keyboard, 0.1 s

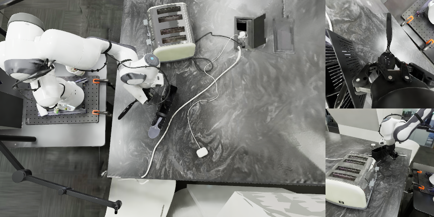R -123 1188 278, -23 94 -25, -74 -1 67, 58. Camera 1255, 0 99 17, 100 0 0

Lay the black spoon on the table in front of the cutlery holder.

> f6 x41
